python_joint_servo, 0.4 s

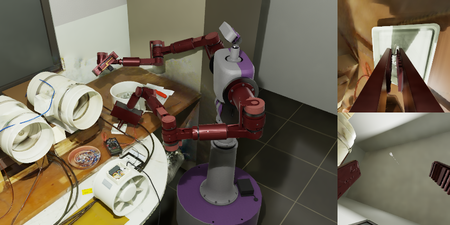R joints -23 69 52 -35 -14 -98 -47, 649 -187 396, -20 82 53, -75 -48 46, 92. L joints 6 99 6 -65 -64 66 20, 612 -89 26, 41 -20 -89, -88 15 -44, 5. Camera 503 1560 1235, -9 -82 -56, -99 11 0
right.servo_j([-0.403, 1.205, 0.911, -0.612, -0.252, -1.708, -0.829])
right.gripper.move(0.092)
left.servo_j([0.104, 1.729, 0.103, -1.136, -1.125, 1.149, 0.352])
left.gripper.move(0.005)

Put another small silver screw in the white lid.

left.gripper.move(0.028)
